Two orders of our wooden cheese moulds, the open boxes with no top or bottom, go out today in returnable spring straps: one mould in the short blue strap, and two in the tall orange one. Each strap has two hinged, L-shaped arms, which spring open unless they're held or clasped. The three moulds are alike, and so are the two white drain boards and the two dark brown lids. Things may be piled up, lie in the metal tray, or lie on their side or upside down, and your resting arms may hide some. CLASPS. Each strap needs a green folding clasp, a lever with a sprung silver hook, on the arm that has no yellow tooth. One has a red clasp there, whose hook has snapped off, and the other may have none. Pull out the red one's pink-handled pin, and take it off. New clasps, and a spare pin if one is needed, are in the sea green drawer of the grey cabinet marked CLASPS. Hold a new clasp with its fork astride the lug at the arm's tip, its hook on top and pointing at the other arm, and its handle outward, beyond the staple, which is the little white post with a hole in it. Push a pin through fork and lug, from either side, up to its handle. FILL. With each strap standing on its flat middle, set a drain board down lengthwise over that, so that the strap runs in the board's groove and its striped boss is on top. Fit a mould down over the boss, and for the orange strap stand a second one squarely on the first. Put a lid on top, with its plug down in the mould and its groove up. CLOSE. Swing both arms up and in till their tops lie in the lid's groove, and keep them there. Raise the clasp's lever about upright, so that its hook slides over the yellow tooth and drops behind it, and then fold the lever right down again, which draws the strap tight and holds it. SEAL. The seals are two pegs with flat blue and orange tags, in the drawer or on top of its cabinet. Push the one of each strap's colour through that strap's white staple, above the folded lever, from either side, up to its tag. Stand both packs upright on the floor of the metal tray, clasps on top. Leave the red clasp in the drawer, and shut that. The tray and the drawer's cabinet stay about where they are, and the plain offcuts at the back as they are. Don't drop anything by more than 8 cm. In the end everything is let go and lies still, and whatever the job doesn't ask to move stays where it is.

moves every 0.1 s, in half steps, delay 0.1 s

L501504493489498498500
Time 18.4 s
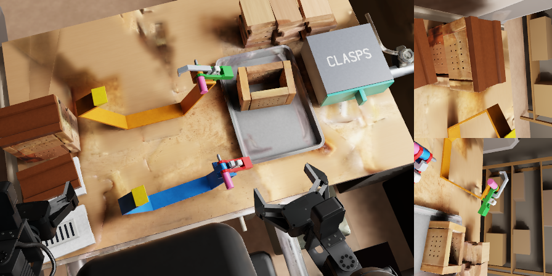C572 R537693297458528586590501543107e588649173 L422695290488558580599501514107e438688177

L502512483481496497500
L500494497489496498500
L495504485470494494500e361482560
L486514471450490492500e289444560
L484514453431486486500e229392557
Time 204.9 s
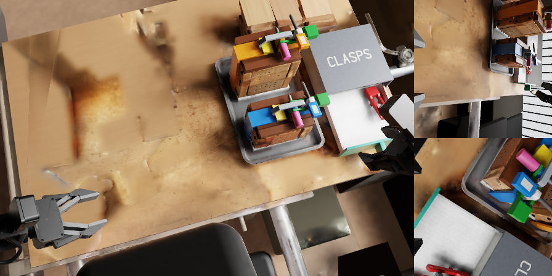C572 R596708311476587543579492561068e626636212 L451700277580550532537500407050e373630193

R548566474508552515500e461540432
R543568474505548515484
R536568476505546515484
R525550485505536510482
R516536488503526508490
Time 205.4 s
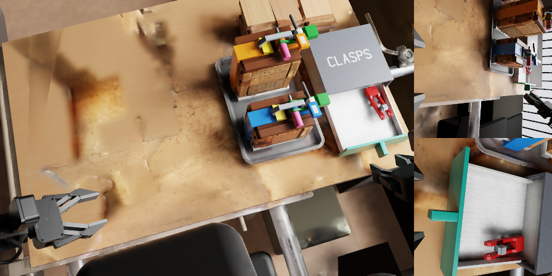C572 R605722305485583554596498529050e618645199 L451700277580550532537500407050e373630193

R508516497503512506495
R504508498
hold
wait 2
R496498531
R489496560499500499500
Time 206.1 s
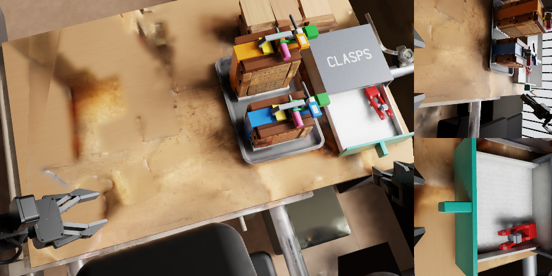C572 R606725306486582556597500523046e616649199 L451700277580550532537500407050e373630193

R490492550
R488492552
R486500560
R487494556
R486494557e514506556
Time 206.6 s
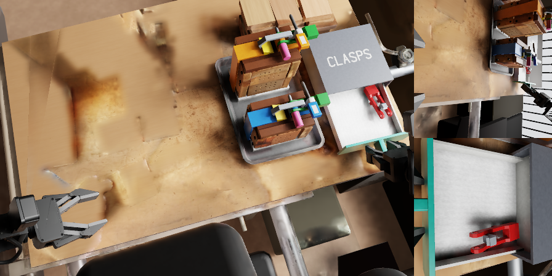C572 R602724321487582555597500523046e619655213 L451700277580550532537500407050e373630193

R483498566e516506569
R486494557
R486494557
R485498564
R486494557
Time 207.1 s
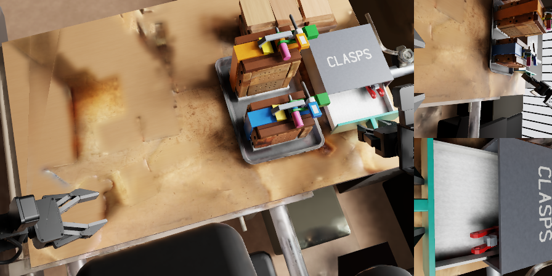C572 R599724334487582555597500524046e621657225 L451700277580550532537500407050e373630193

R488494549
R489496544
R491496540
R492496533
R494496524e504492525
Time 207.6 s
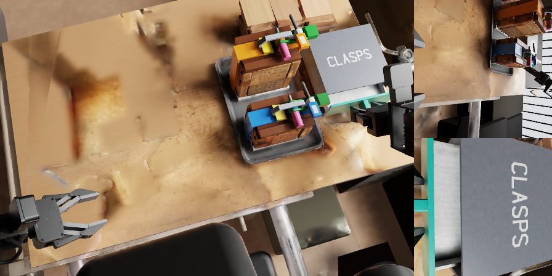C572 R597724343487582555597500524046e621658236 L451700277580550532537500407050e373630193

R495496520e505490521
R497496519
R497496519
R497496519
R498496517
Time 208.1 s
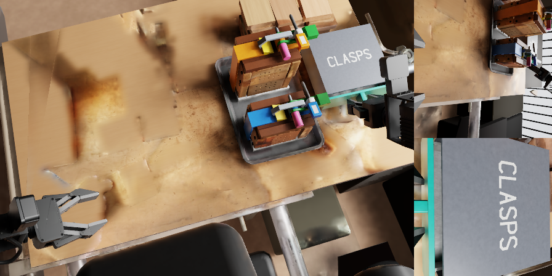C572 R595724347486582555597500524046e621657240 L451700277580550532537500407050e373630193

R498496517
R499496510
R499494507
R500492508
R500492508
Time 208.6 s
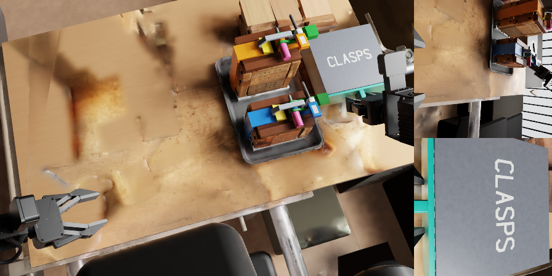C572 R595724348487583555597500524046e620657242 L451700277580550532537500407050e373630193

R499492507
R499492507
R500492508
R500492506
R500494506
R500494506
R500492506
R500492506
R500494506
R500494508
R499492510
R499492510
R499492510
R500492508
R499492507
R499494507
R499494507
R499492507
R499492507
R499492507
R499492507
R499492507
R499492507
R499492507
R505464488
R510436468
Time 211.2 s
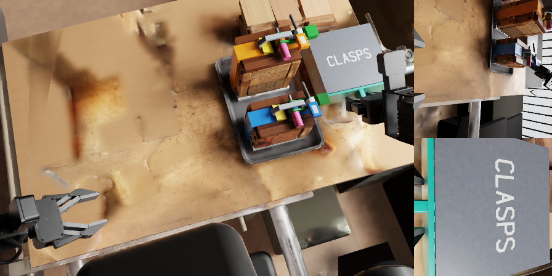C572 R595721348486582556597500524046e621657241 L451700277580550532537500407050e373630193

R515430451
R516438444
R512464465
R508492485
R501508490
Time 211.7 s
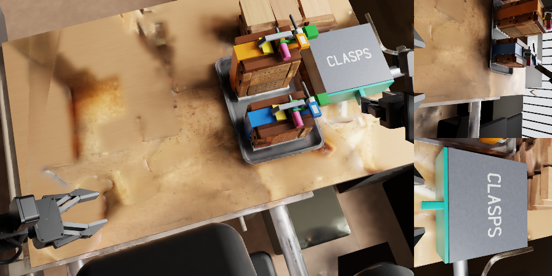C572 R597708341486581557597500524046e623654234 L451700277580550532537500407050e373630193

R501506493
R501506493
R500504494
R500504497
hold
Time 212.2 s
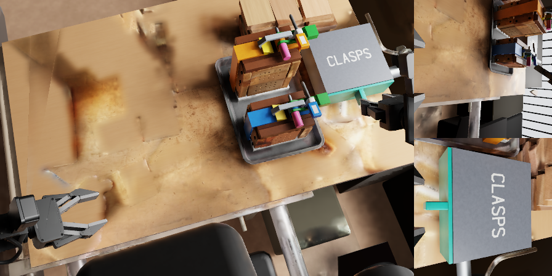C572 R597709340487582556597500524046e623654234 L451700277580550532537500407050e373630193

hold
hold
hold
hold
hold
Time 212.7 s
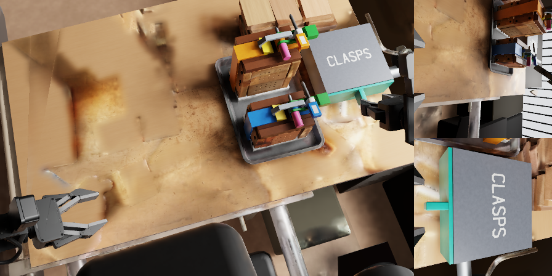C572 R597709340487582556597500524046e623654234 L451700277580550532537500407050e373630193

hold
hold
hold
hold
hold
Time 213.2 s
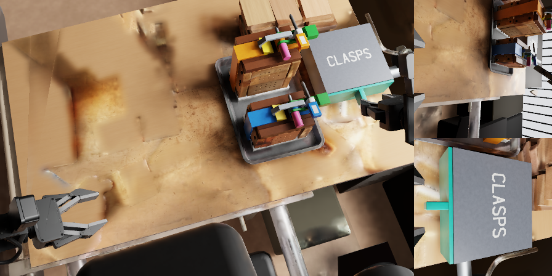C572 R597709340487582556597500524046e623654234 L451700277580550532537500407050e373630193

hold
